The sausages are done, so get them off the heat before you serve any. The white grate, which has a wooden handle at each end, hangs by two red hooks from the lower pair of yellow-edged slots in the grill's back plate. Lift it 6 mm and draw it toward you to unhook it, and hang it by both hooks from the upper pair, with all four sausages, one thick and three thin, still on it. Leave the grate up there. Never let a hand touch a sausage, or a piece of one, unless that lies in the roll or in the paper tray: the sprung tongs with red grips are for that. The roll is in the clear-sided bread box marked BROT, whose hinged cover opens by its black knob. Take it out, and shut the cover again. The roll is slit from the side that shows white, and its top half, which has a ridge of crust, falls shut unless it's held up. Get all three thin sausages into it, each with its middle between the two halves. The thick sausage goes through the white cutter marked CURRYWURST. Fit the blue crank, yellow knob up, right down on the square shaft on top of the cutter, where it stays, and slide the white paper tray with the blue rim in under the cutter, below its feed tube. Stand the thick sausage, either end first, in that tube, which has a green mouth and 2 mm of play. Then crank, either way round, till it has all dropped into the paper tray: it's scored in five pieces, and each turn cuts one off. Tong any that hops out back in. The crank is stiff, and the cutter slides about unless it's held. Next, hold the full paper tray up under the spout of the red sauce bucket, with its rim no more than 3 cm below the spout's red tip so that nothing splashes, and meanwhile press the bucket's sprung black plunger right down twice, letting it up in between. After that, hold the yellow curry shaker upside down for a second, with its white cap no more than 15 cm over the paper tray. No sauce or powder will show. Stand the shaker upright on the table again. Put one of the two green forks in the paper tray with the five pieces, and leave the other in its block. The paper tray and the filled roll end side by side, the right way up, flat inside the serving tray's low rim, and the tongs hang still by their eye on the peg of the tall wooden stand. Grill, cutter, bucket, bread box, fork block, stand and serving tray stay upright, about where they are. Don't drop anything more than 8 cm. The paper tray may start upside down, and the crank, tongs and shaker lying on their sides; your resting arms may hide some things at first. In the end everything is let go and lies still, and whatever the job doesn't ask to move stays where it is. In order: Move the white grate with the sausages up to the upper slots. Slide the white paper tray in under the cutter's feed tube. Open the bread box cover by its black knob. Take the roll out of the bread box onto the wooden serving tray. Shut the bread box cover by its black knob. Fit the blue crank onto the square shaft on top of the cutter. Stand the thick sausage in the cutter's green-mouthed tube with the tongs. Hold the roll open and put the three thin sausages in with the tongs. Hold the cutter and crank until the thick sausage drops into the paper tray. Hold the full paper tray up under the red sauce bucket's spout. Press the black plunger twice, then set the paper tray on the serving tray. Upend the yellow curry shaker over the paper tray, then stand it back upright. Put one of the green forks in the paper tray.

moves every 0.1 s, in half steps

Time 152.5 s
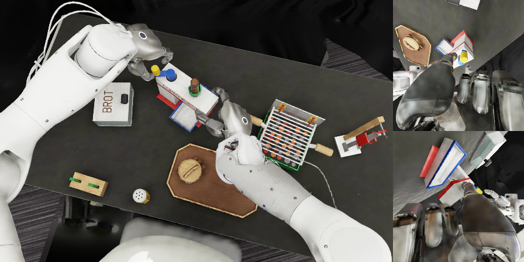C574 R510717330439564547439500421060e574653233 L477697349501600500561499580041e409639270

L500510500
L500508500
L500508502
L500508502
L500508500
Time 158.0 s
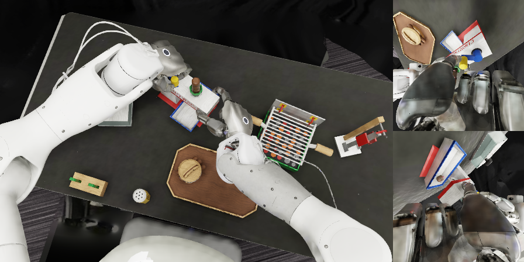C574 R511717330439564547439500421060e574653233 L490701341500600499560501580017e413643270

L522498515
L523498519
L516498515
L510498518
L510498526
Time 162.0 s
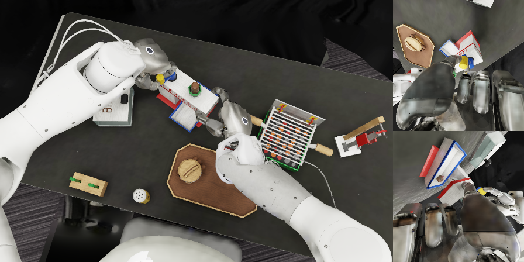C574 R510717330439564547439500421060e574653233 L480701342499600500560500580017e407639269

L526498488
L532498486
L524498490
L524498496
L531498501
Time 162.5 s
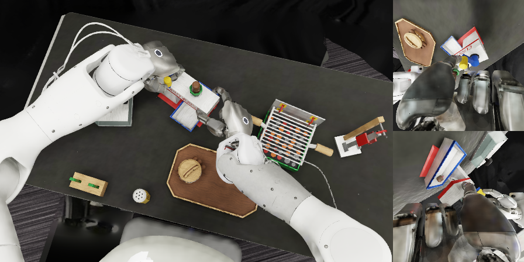C574 R511717330439564547438500421060e574653233 L486701340499600500560501580017e409640270

R496500499 L535498502
R495500497 L525498500
R495500497 L520498507
R495500497 L522498515
R495500497 L525498519
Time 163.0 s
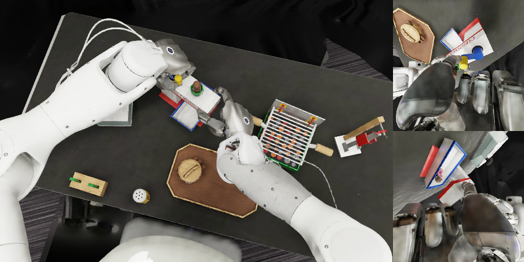C574 R511717330440564547438500422060e574653232 L492700341500600499560501580017e415640272

R493500498 L516498515
R493500498 L509500519
R496500499 L508500527
R496500499 L509498529
R495500497 L505500521
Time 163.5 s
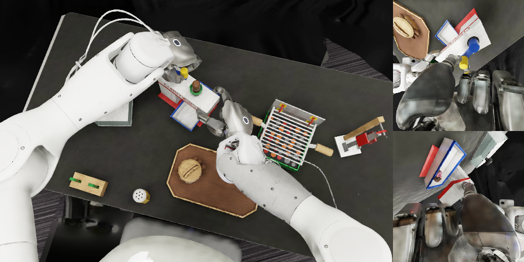C574 R511716330439564547438500421060e574652233 L496700347501600499561500580017e422640274

R495502497 L499500521
R498502499 L494500528
L493500530
L496500519
L492500516
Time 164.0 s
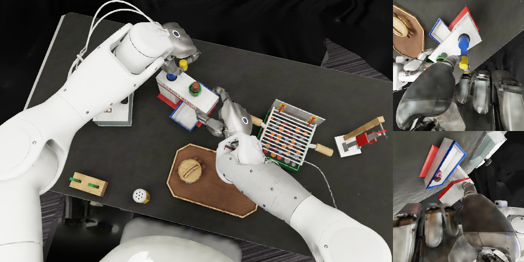C574 R510716330439564547439500421060e574653233 L495700353501600499560500580017e426640276

L485500522
L481500523
L487500515
L484500510
L478500509
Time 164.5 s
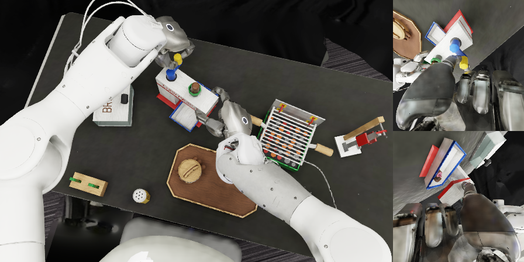C574 R510716330439564546439500420060e574653233 L491700357501600500560500580017e428639276

L474500512
L481500509
L482498502
L475498498
L470500497
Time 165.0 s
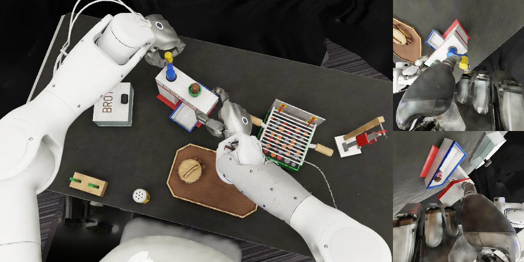C574 R510717330439564546440500420060e574653233 L485700358500600500560500580017e424638275

L481500498
L484498494
L478498487
L475500483
L485500489
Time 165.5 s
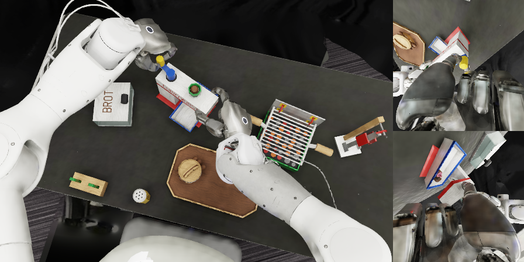C574 R510717330439564546440500420060e574653233 L480700355500600500561500580016e418638274

L490500486
L489500478
L488500476
L492498483
L498498482
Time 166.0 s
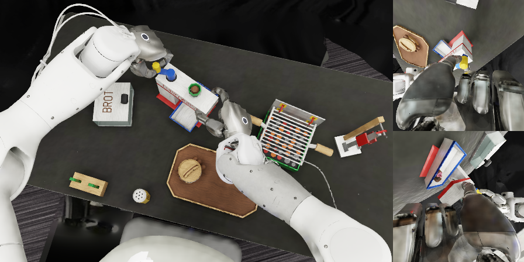C574 R510717330439564546439500420060e574653233 L477700350500600500560500580016e411638271

L502500475
L504500472
L504500481
L508498484
L514498480
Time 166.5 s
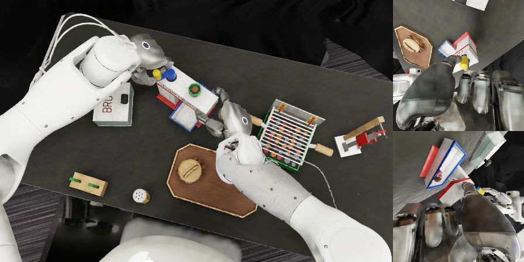C574 R510717330439564546439500420060e574653233 L478700345500600500560500580016e407638269

L516500480
L514500482
L515498486
L518498490
L519500491
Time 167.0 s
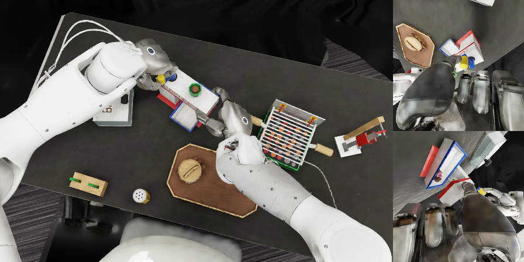C574 R510717330439564547439500421060e574653233 L481700342499600500560500580016e407638269

L519500491
L519498491
R496500499 L519498491
R496500499 L515500492
L513500495
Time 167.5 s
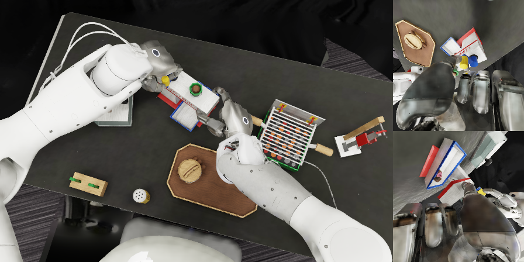C574 R511717330439564547439500421060e574653232 L484700340499600500560500580016e408639269

L514498497
L514498497
R496500499 L514500499
L512500499
L512498499
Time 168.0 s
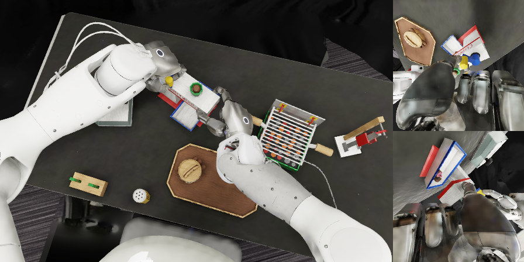C574 R511717330439564547438500421060e574653233 L486700340500600500560500580016e410639270

L512498499
L512500499
L512500499
L511498502
L511498502
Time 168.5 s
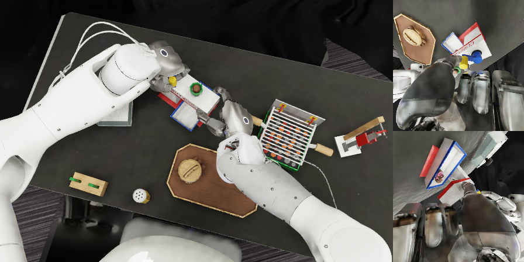C574 R511717330439564547438500421060e574653233 L489700340500600499560501580016e411640271

L508500500
L504500501
hold
hold
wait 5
L512498507
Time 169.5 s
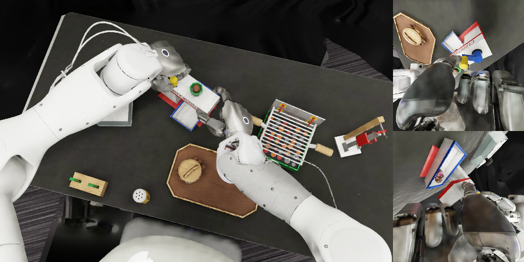C574 R511717330439564547438500421060e574653233 L489700340500600499560501580016e412640271

L522498513
L525500517
L515500513
L510498518
L510500526
